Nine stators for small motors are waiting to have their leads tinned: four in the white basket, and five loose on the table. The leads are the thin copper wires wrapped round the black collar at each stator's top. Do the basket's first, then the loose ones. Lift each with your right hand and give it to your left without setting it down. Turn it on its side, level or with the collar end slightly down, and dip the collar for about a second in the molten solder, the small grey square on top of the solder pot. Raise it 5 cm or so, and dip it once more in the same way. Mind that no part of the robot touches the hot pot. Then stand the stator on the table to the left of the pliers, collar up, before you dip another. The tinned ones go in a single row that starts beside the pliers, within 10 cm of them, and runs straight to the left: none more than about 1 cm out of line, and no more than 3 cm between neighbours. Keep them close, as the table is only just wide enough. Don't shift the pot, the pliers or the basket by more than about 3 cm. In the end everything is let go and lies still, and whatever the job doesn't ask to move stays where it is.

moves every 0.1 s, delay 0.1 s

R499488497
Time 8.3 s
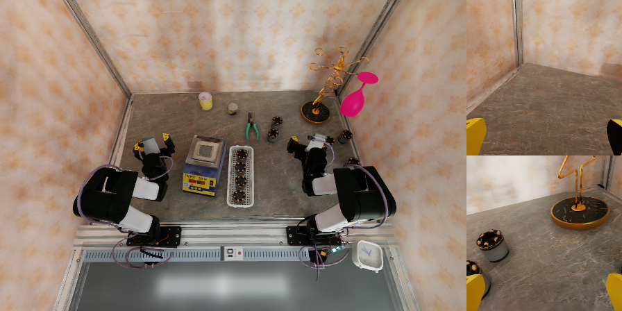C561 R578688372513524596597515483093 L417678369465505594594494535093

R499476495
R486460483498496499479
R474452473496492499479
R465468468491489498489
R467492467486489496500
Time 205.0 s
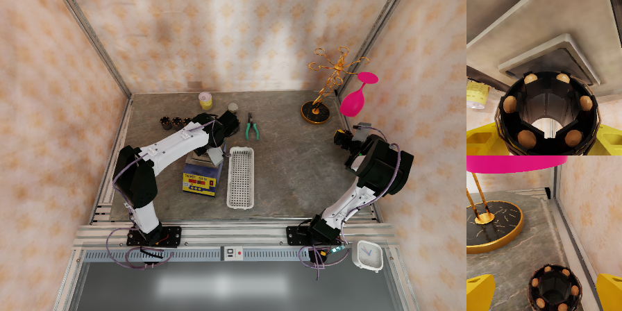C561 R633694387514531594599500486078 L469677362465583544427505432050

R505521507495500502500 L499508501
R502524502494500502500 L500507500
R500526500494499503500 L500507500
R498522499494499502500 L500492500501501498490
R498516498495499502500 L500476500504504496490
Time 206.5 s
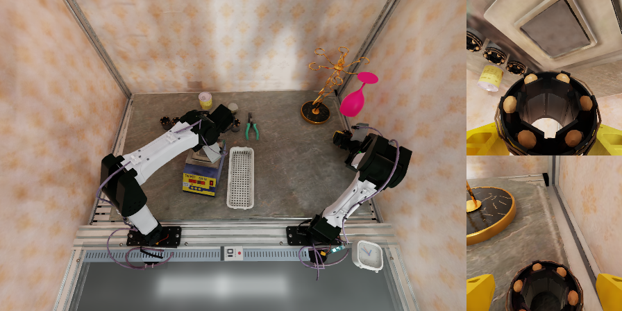C561 R635702390512537592599501486078 L468667362472581551424514437050

L500532501493495504490
L499527499494495504490
L499521499496496503490
R500500500500500500460 L499515499497497502490
R500500500500500500460 L499512499498498501490
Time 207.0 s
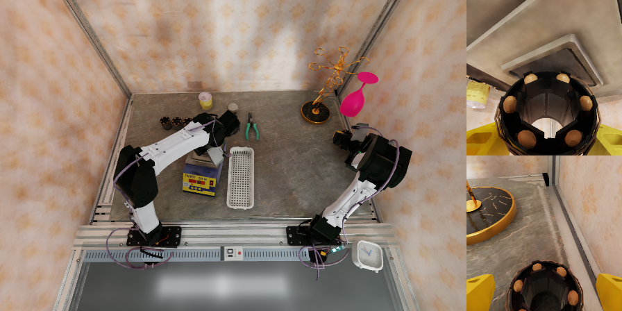C561 R635702390512537592599501486068 L469678362465583544427505432050

R500500500500500500460 L499506499
R500500500500501500460 L499506498
R500500500500501500460 L499505498
R500500500500500500460 L499505498
R500493499502501500490 L499504498
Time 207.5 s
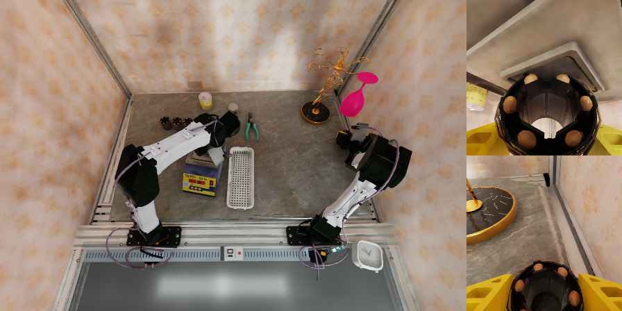C561 R635702390512536592599501487049 L469678362464583544427505432050

R500487499503501500490 L499504498
R499476496505502499490 L504494499501502495490
R499465493507502499490 L510484501503504490490
R495452485509502499490 L504476505505503483490
R493440480511501498490 L497467510507501477490
R484432482514496497490 L488468513506498474490
R477427487517490496490 L485473516506496473490
R475436494516488497490 L493483513504498477490
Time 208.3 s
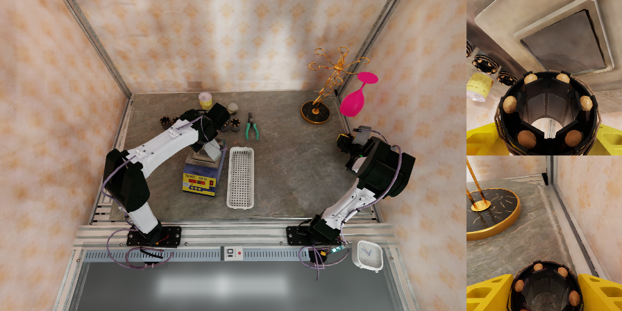C561 R632696382514537592599504484049 L465673365476586546432520429050

R465447495514484499490 L497489512503499477490
R458455495513481500490 L499488513503499475490
R460460495512482499490 L499484512504499477490
R457459496512480499490 L496479515506498475490
R452458496512479498490 L496478517508497472490
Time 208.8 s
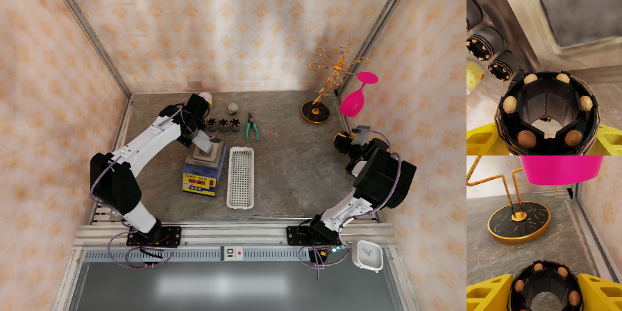C561 R623688379500531595600508497049 L458674370489590543445531422050

R445457495512476499490 L493479519508496469490
R440458494513475499490 L492477522509495468490
R441460493513475499490 L495475524510495467490
R442462492512475499490 L497473525511495466490
R443461492512475498490 L497472525511495465490
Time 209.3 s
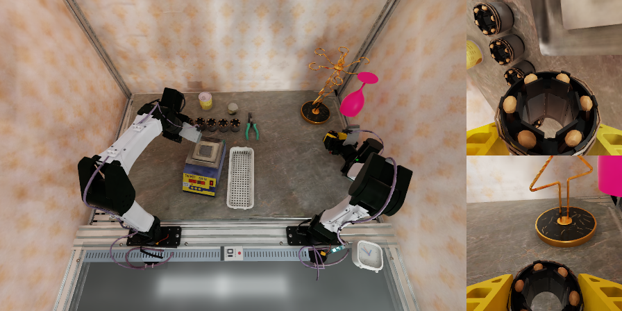C561 R606684376478527594597512519049 L447675376506590544467543416050

R444461491513475498490 L496471526512495465490
R443463490513475499490 L496471527513495465490
R443466488512475499490 L496472528513496465490
R443466488512475499490 L497472531514497465490
R444463487513476499490 L497472533514498464490
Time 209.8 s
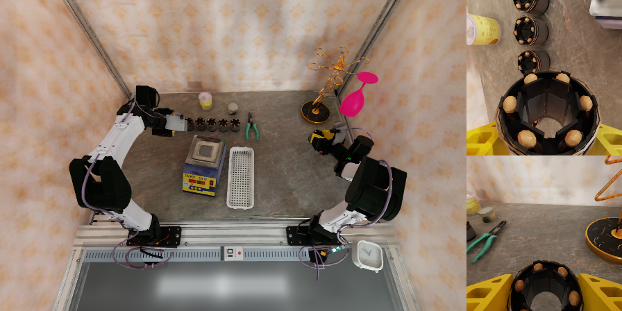C561 R588680375455522587589514543049 L437673383525583550496553415050

R444464487513476499490 L495478535514498465490
R445466486513476500490 L492483534513498465490
R446466486513476500490 L490484533513498466490
R447465485513476500490 L488481534513498467490
R447464485514476501490 L485483532512497469490
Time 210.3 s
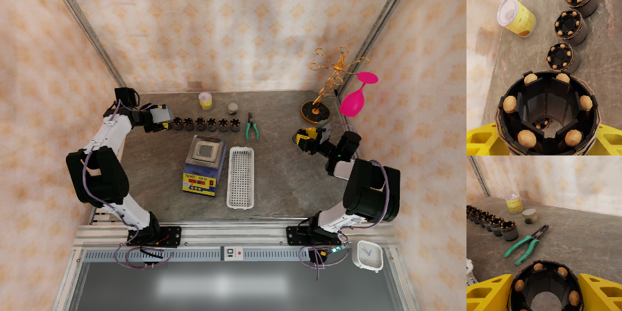C561 R570677373435517574576514564049 L427675393540569560527554420050

R448462486515476501490 L483487530511496471490
R462463489515481501490 L491483523511499477490
R463464490514481501490 L490484523511499477490
R461464491514481502490 L488485525511499475490
R467466493513483501490 L493483521511501479490
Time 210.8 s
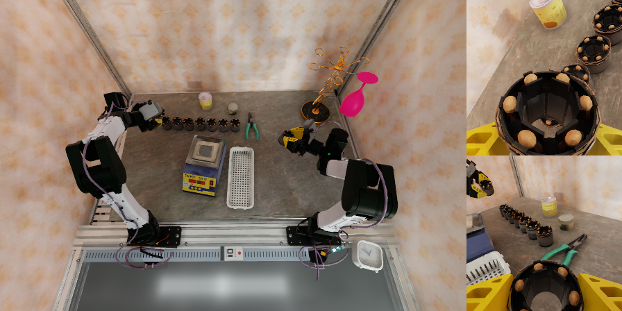C561 R554674369420513559560513579049 L416680401546558567551544427050

R464467492513481502490 L488484523512500478490
R462469492512481503490 L485478527515499476490
R454470491511478503490 L481476532518498473490
R449470489511476503490 L475477534518498472490
R451469489511476504490 L478482530517498473490
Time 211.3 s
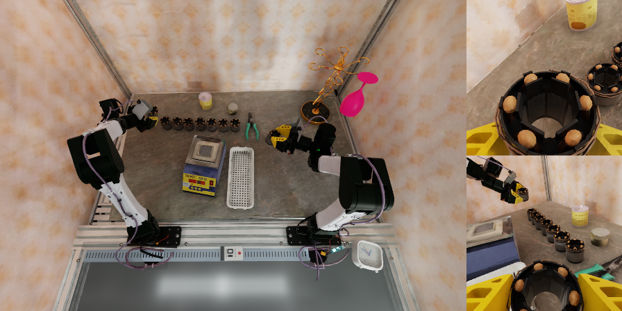C561 R539670367410509542543512590049 L407687409548546574571529436050

R453470490511477504490 L483485527516500475490
R456472489510479504490 L494489516511503482490
R459472489510480504490 L503494507507506487490
R467473490509483504490 L507493501506508491490
R470474492509484504490 L508495500506508493490
